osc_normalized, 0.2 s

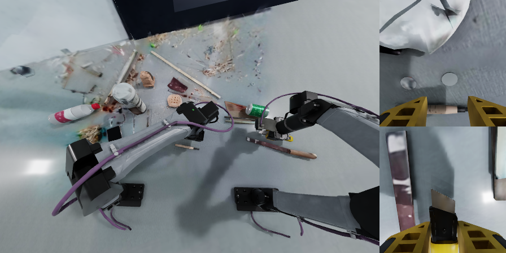R 287 -392 42, -4 2 -100, 97 -23 -4, 22. L 266 -13 51, 0 0 -100, -16 -99 0, 36. Camera 160 -15 571, 28 3 -96, 3 -100 -2

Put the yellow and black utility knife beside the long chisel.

[-0.003, -0.001, -0.037, 0.002, -0.003, -0.005, 0.68, 0.000, 0.000, 0.000, 0.000, 0.000, 0.000, 0.23]
